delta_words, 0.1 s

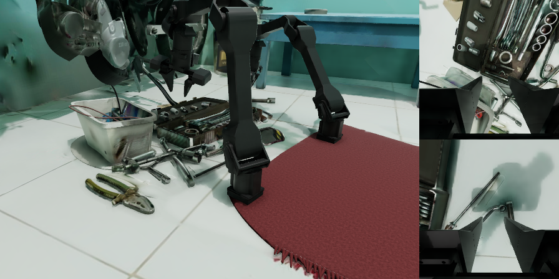R 179 326 1326, -10 99 7, 37 -3 93, 40. L -99 239 928, -14 96 25, 90 22 -36, 47. Camera 409, 0 40 92, 100 0 0

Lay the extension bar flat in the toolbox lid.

R right 66 down 2 away 20 tipnear 1 ccw 3 tipright 1 close 1 L right 0 open 1
